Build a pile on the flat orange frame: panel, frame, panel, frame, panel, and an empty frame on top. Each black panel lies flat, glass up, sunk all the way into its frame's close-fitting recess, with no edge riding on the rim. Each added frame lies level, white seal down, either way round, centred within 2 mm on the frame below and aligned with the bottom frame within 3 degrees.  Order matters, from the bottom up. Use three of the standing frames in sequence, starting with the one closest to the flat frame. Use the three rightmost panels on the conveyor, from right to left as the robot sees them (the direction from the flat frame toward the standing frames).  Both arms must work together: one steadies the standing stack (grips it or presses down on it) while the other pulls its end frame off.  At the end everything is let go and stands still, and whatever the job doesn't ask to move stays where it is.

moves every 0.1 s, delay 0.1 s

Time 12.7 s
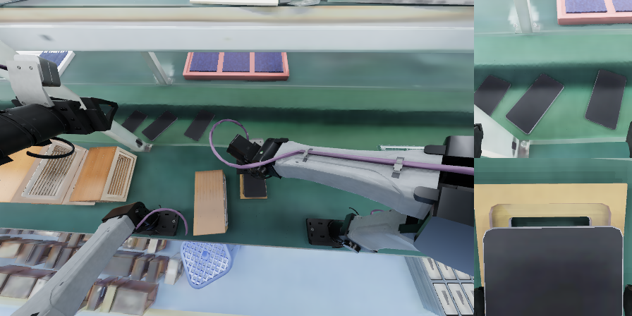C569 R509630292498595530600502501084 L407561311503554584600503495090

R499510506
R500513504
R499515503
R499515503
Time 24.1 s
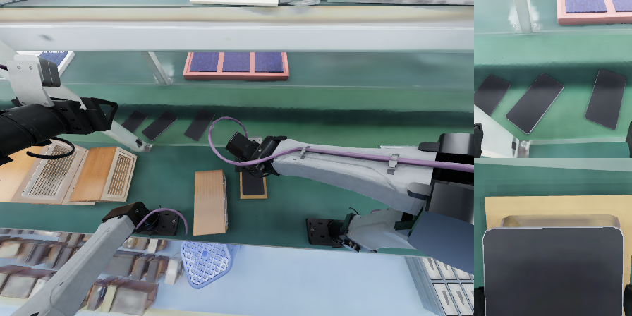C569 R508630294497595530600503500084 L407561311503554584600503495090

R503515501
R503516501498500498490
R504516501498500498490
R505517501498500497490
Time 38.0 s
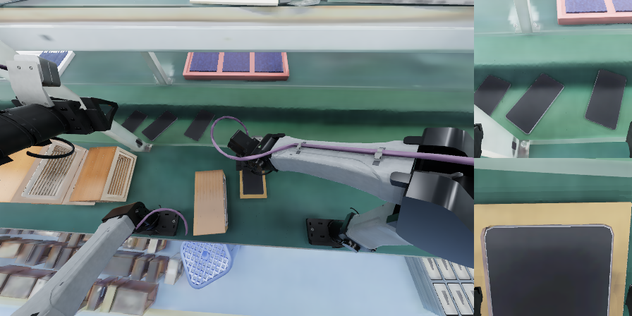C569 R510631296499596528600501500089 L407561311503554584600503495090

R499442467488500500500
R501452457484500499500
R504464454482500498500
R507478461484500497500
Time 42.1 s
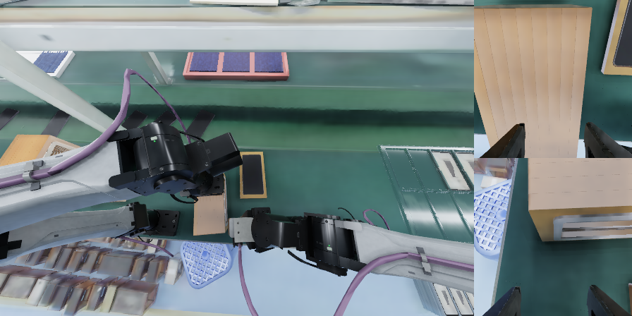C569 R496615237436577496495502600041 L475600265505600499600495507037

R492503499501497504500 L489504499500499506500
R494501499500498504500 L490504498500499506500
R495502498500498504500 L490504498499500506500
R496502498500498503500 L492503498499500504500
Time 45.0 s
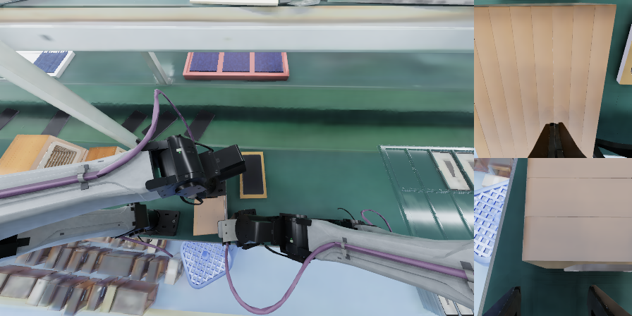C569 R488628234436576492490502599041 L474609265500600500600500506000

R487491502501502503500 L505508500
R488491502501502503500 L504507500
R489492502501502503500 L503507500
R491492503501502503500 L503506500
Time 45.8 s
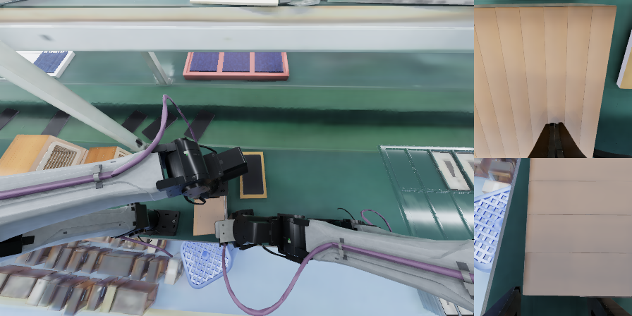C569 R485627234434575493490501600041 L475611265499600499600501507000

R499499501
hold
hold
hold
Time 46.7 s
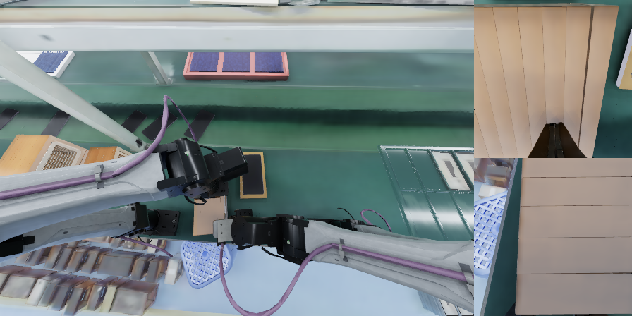C569 R484626235433574495492500600022 L475611265499600499600501507000

R501500499500500500479 L500503500
R501501499 L499503500
L499504500
L499504500
L499503500
L498503500
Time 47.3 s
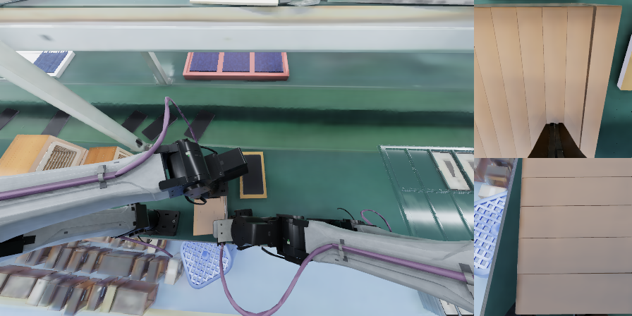C569 R484626235433574495493500600022 L475612265499600499600501507000

L498503500
L498503500
L498503500
L498503500
L498502500
L498502500
L498503500
L498502500
R502500500 L498502500
R503501500 L498502500
R506500500 L498503500
R508499501 L498503500
R512498501 L498502500
R515497501 L498502500
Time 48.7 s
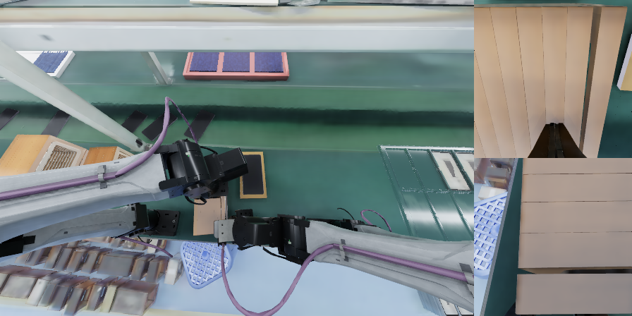C569 R485626235433574495493500600022 L475612265499600499600501507000

R518496502 L498502500
R518495503 L498502500
R516482505499500504490 L498500500
R515469506499500509490 L498499500
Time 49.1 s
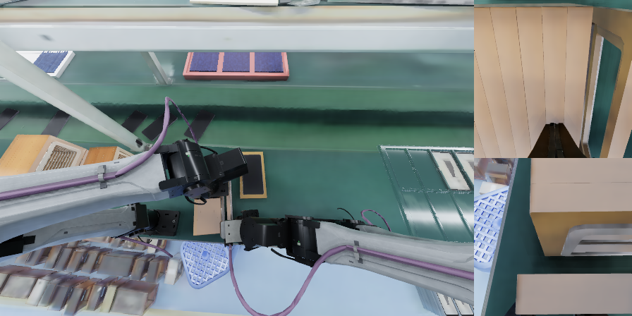C569 R490626234433574495493501600022 L475612265499600500600501507000

R513453509499500516490 L498496500
R512444509500500519490 L498493500
R509443508500500521490 L498483500
R508446507500499522490 L498474500
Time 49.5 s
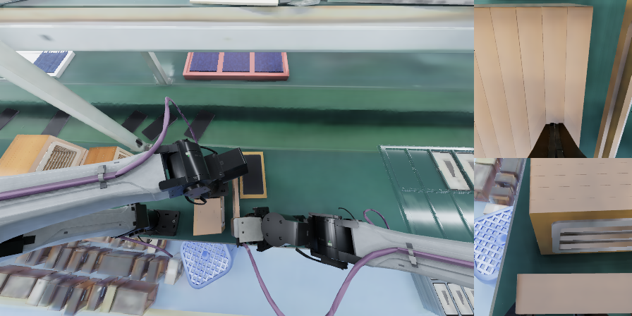C569 R495612237423563496495501600022 L475612265499600499600501507000

R503454506499499523490 L499464504502500492500
R499459505499499525490 L500459508503500485500
R492458503499500527490 L498460511505500475500
R488452503500500530490 L499462514506500468500
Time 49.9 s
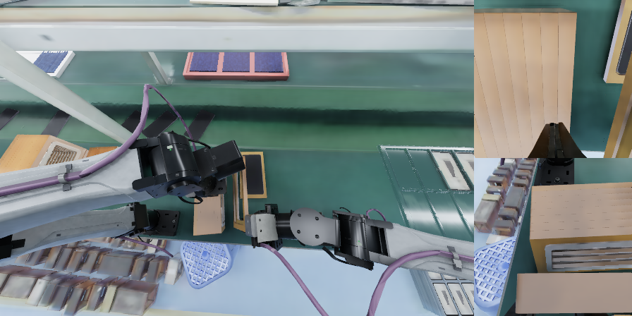C569 R497603239412548496496502600022 L475604266507600502599492508000

R486448504500500531490 L501468514506501465500
R486447506501501530490 L507470515507503462500
R488453505502501525490 L513469516508504461500
R490460504502500521490 L516467516509505460500
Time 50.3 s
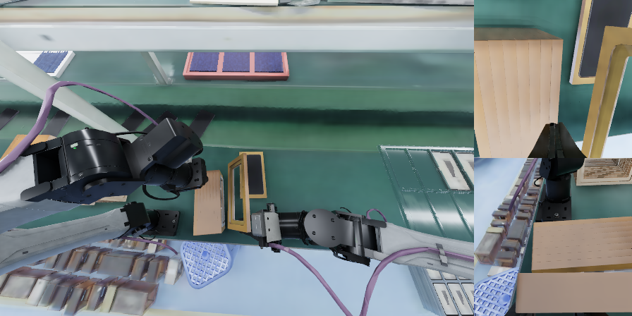C569 R495596239404529496497503600022 L471596271537592510592462512000

R493469503502500515490 L517466514509506463500
R496476503502500511490 L518466512509506466500
R497480503502500509490 L517470508508507474500
R498482503502500508490 L516474505508507479500
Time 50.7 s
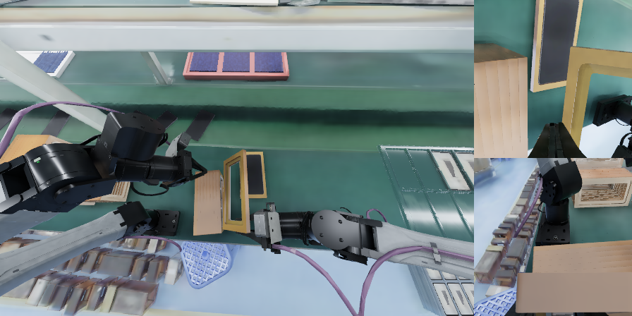C569 R493591239402520497497503600022 L472591275563577515576436511000

R498483503502500507490 L514478503507506485500
R498484503502500506490 L511482502506505489500
R498486502502500506490 L509483502505504491500
R499488501502499505490 L507485502505504493500
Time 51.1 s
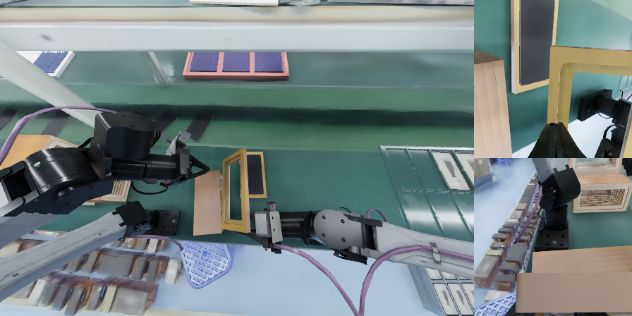C569 R493589240402518497498503600022 L474588276570570515570429508000

R499491500501499504490 L506486502505503493500
R500495500 L505488502504503495500
R500498500 L503491501503502496500
R500499500 L502496501
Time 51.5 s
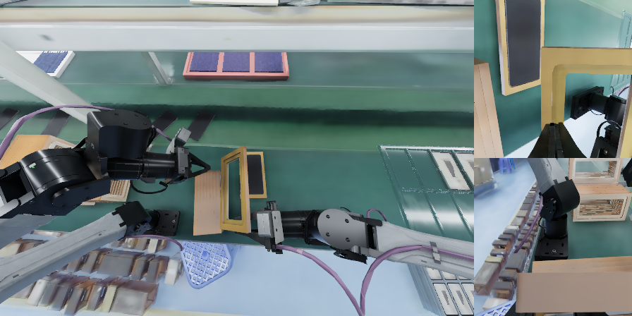C569 R493587240401514497497502600022 L475586276574566515566425504000

L501497501
hold
hold
hold
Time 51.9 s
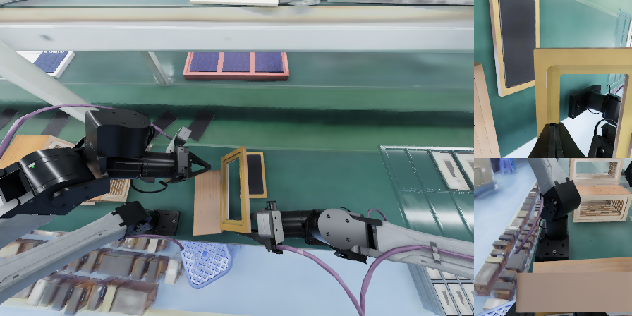C569 R493587240401513496497502600022 L476585276575564515565424503000

L504506500500500501536
L508512499500500501536
L512517499500500501523
L514522499
L514520502500498502500
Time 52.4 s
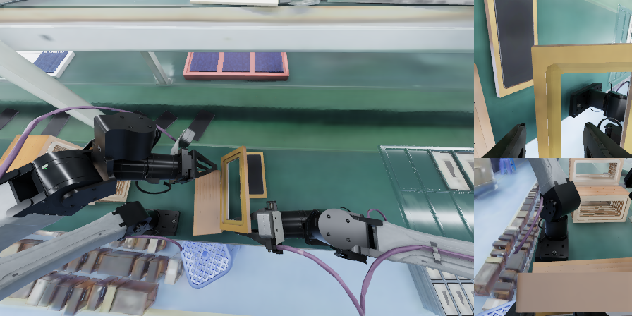C569 R493587240401513496497502600022 L478587275575564514565424500035

L515517505501497502500
L513515506501496501500
L512514506500496501500
L509512505500496501500
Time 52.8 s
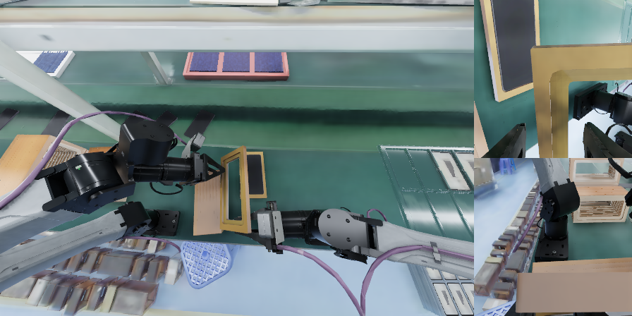C569 R493587240401513496497502600022 L483592275575565513566424500036

L508510504500496501500
L505508503500497501500
L503508503500497501500
L501508503499497502500
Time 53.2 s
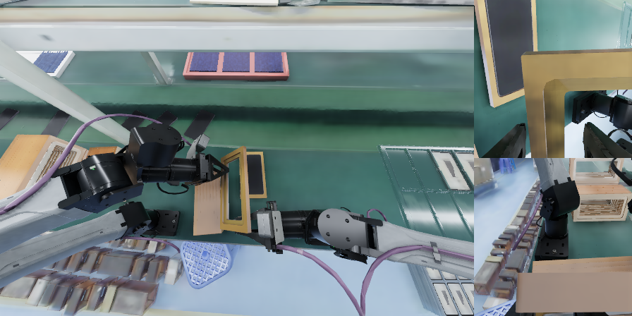C569 R493587240401514496497502600022 L485593276575564514565424500036

L500508502499497502500
L499507501499497502500
L499507501499497502500
L499507500499498502500
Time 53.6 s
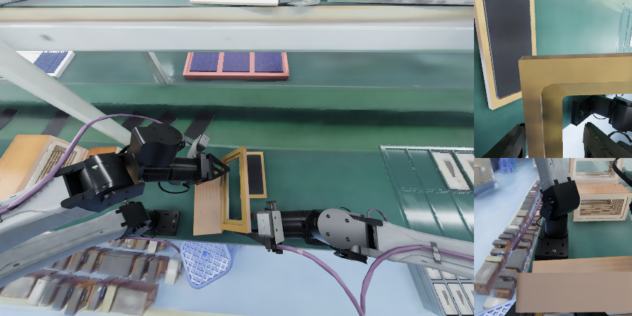C569 R493587240401514496497502600022 L486593276576564514565424500036

L499506500
L499505501
L499503500
hold
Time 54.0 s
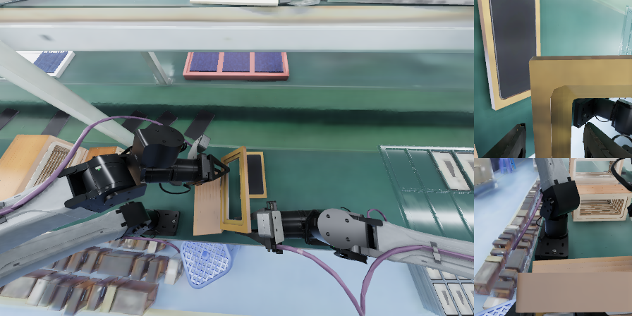C569 R493587240401514496497502600022 L485595276574565515566425501036

hold
hold
hold
L500499500500500500464
L500500500500500500464
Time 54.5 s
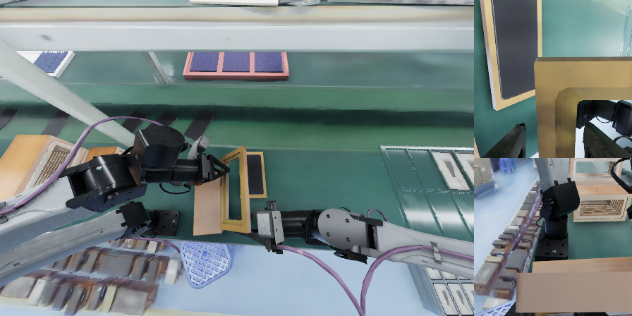C569 R493587240401514496497502600023 L485595276574565515566425502029

L500500500500500500479
L500500500500500500479
L500500500500500500479
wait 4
R500500500501500500519
R500500500501500500519
R500500500500500500516
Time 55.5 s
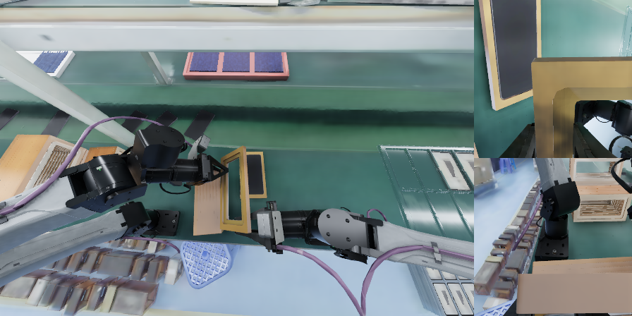C569 R493587240401514496496501600032 L485595276574565516566425502022

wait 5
R502503500 L498497499
R504505500 L496496499
R507507501 L492493499
R510510501 L489490498
R510512500 L489489498
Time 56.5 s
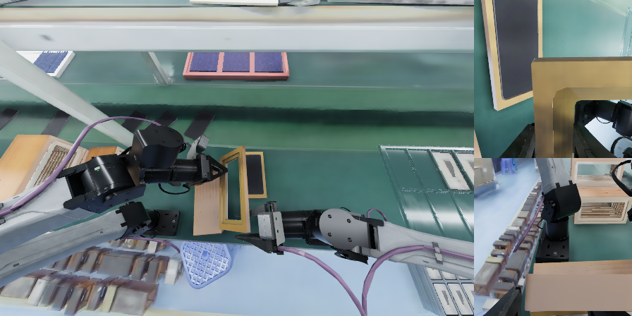C569 R493586240401512496496500600040 L484595276574566516566425502022

R509516498499500497500 L492488499
R507519485499499495500 L496487507500501502490
R506521472499499495500 L498485515500501504490
R504529462499499487500 L503487525500501508490
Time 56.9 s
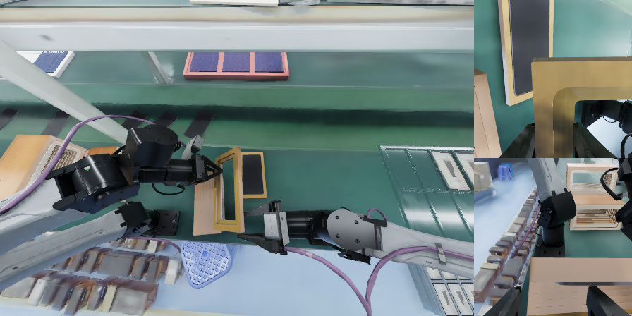C569 R494584239400509498498499600040 L481595276571569515569428503022

R503539460499499479500 L505493532501500512490
R501548474500502467500 L511507532501500520490
R499552486501503459500 L515518530501501526490
R500558491503503454500 L519528527501500530490
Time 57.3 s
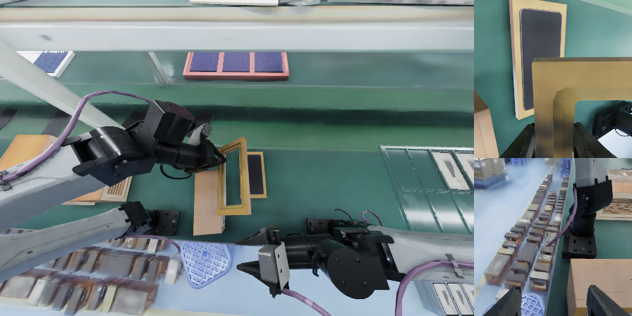C569 R493587225402520491491499600040 L484596286560579513580440504022

R506568490503502450500 L521535523501500532490
R513570489503500452500 L520540519502499533490
R517564491503500456500 L520543517502498534490
R519551495502500465500 L516544514502497533490
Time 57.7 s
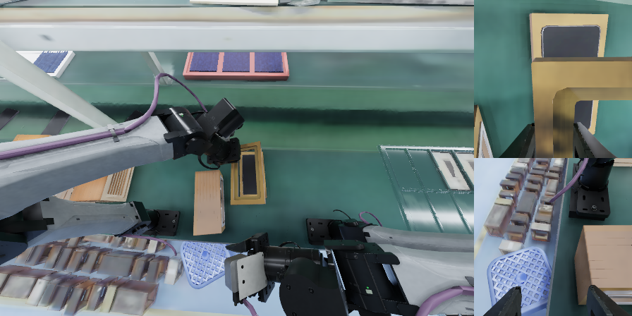C569 R488596221416553493492500600040 L494610292531594510595468500022

R520541496501500473500 L513544511502496533490
R520533498501500480500 L501535510502495523490
R519528498501500485500 L492526508501495515490
R516523498500500488500 L485516507501495509490
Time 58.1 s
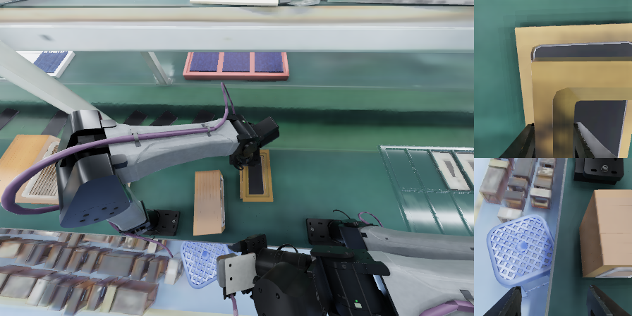C569 R489602220426567494492500600040 L502626294506599511600494498022

R514520499500500490500 L487512508501496505490
R513519499500500490500 L488513507501496505490
R513519499500500491500 L488513506500496505490
R512517499500500492500 L489510504500497504490
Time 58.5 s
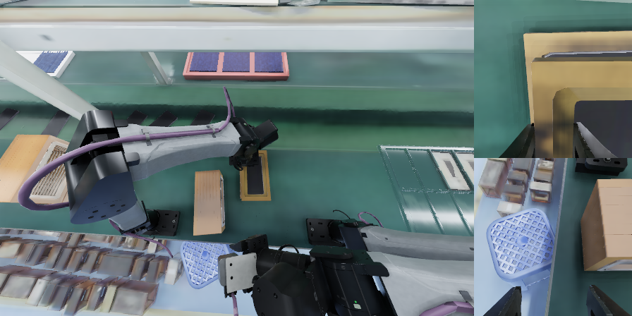C569 R490604220429570494492500600040 L501629296504599513600497499022

R509512499500500494500 L490507503500497504490
R506509500500500496500 L490505503500497504490
R504506500 L491503503500497504490
R502503500 L491503503499497504490
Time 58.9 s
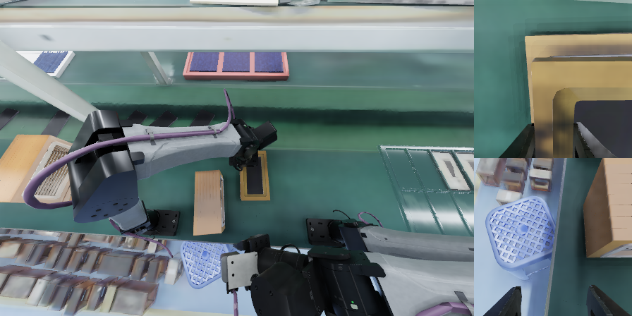C569 R493607220433574494492501600040 L501630296503599513600497499022

R501502500 L491503502499497504490
L492503501499498503490
L495500500
L498499499
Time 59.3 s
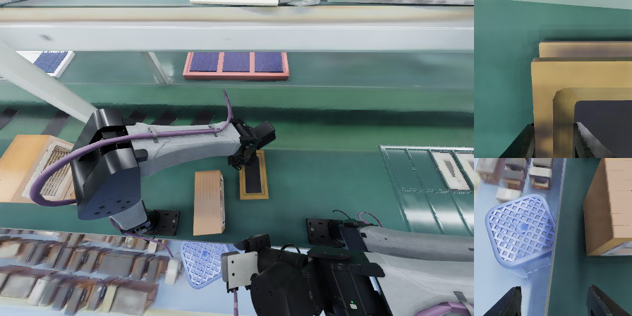C569 R493607220433574494492501600040 L499631297500599513600500501022

hold
hold
hold
hold
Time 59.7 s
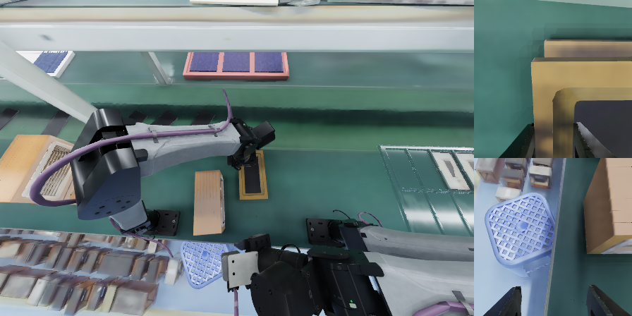C569 R493608220434575494492501600040 L498631297499599512600500502022

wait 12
L502501502
L503503503500501500490
L504505505
L504506506
L505507507
L505508507
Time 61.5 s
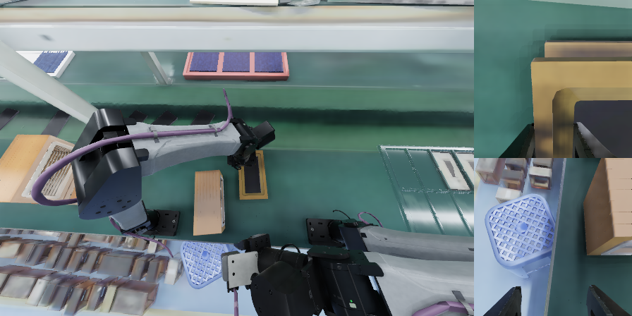C569 R493607220433574494492501600040 L498632297499599512600501502022

L505507506
L505506505
L505505504
L505506504
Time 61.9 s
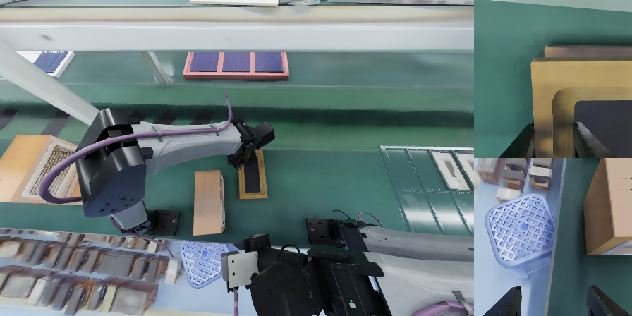C569 R493607220433574494492501600040 L498632297499599512600501502022

L504506504
L504506503
L504505503
L503505503
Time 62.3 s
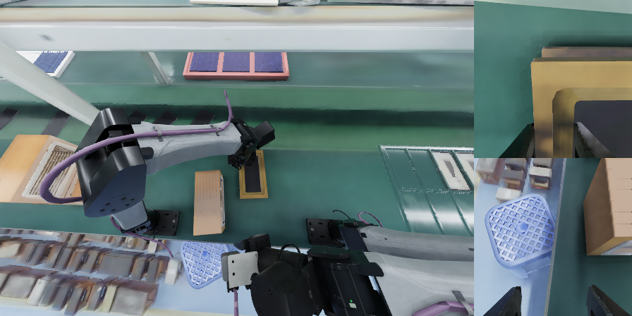C569 R493607220433574494492501600040 L498633298499599512600500502022

L503504503
L503501503
L503499502
L502499501
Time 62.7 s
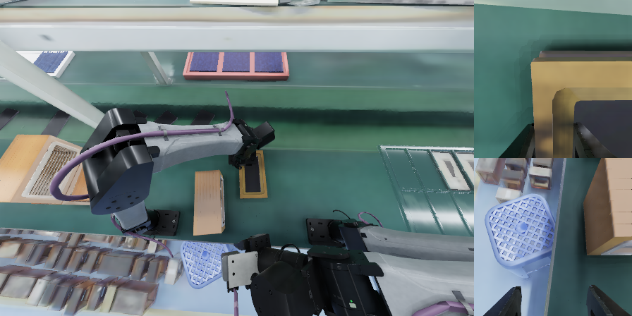C569 R493607220433574494492501600040 L499634298499599512600501501022

hold
hold
hold
L500500499500500500540
L500500499500500500540
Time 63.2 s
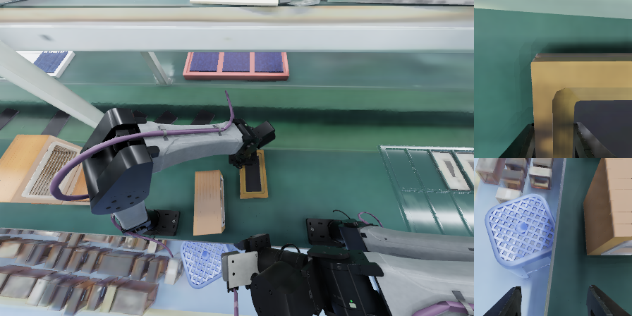C569 R493607220433574494492501600040 L499634298500599513600500501026

L500500499500500500540
L499500499500500500530
L499500499500500500525
L499500499500500500511
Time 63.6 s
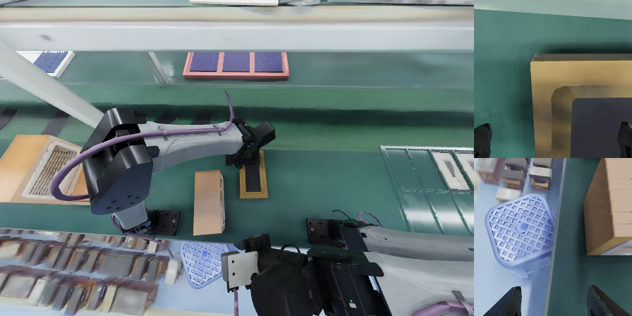C569 R493607220433574494492501600040 L499634299500599513600500501084

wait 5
L499498499
L499497499
L499489499
L499481499
L491470511500502500500
L484459524501505499500
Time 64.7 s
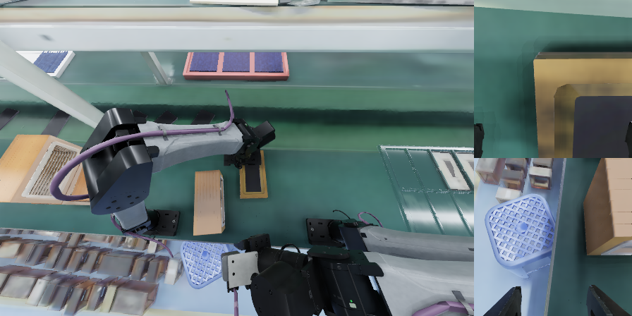C569 R493607220433574494492501600040 L499633298499599512600501501089

L470464542501508497500
L458475554501511497500
L451489558501515498500
L451497557502518499500
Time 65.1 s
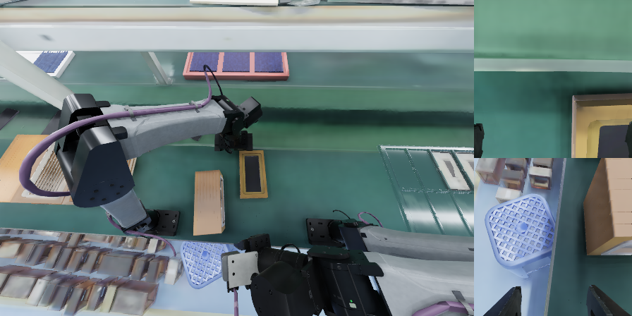C569 R493607220433574494492501600040 L489625313502599513600498498089

L455499556503520498500
L458500556504521498500
L459502558505522498500
L461503562506522499500
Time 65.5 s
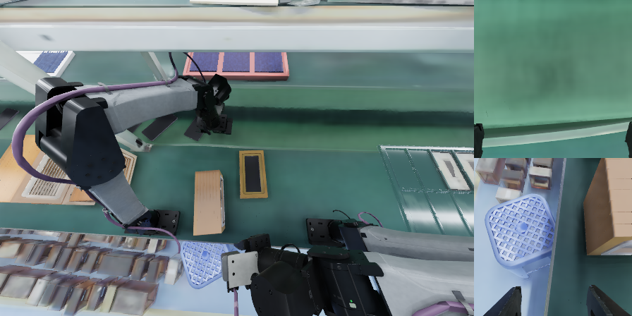C569 R493607220433574494492501600040 L471624331504599515599498486089

L462505564507521499500
L462505564508521500500
L468511553507518500500
L475517543506516500500
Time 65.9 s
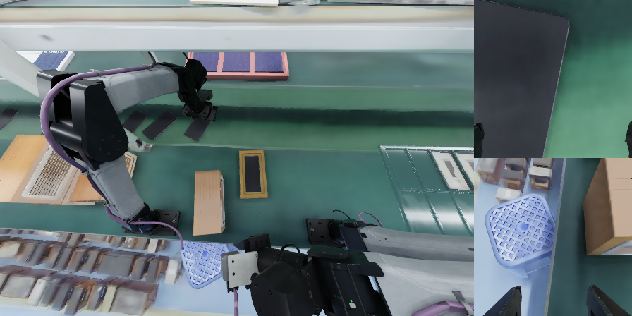C569 R493607220433574494492501600040 L455626351507598520596499472089

L488521526503512500500
L498522515502509499500
L504516509502507498500
L505511508502504498500
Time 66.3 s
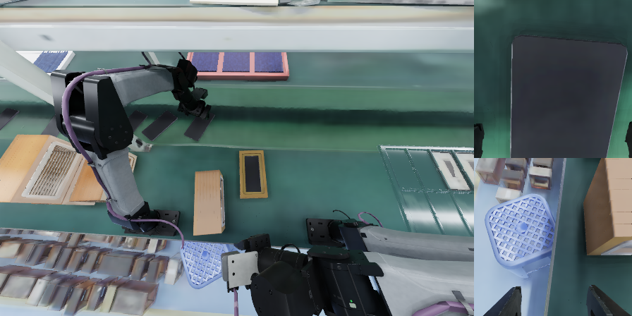C569 R493607220433574494492501600040 L448631358507598521593501463089

L504510505501503498500
L504511502
L503511501
L503511500
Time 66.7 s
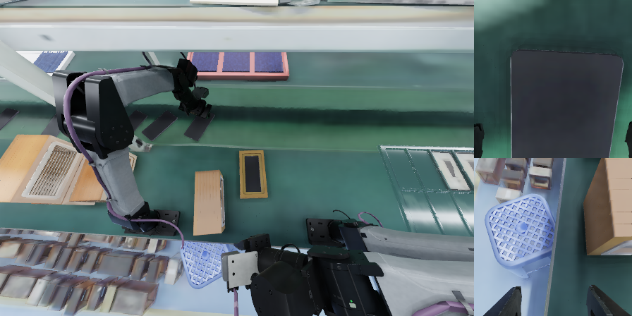C569 R493607220433574494492501600040 L449631359509597523592501461089

L503511500
L503511499
L502510499
L501505499
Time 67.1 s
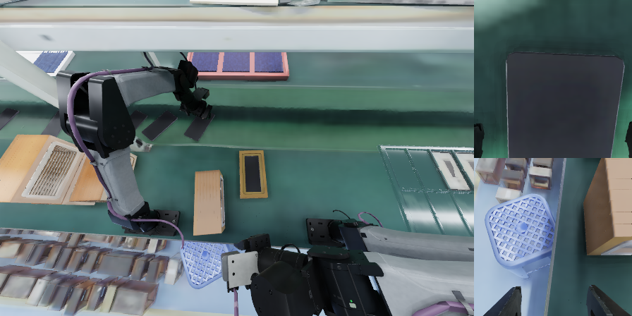C569 R493607220433574494492501600040 L449633359509597522592500460089

hold
hold
hold
hold
